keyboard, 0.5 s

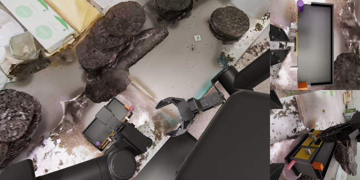R 92 843 139, -85 45 -29, -32 -1 95, 108. L -57 819 89, -21 96 17, 63 0 77, 18. Camera 946, 0 95 31, 100 0 0

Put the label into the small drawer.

R> d29 f7 w49 i1 e1 l7 x21 L> d4 r50 w1 i3 q8 l3 z10
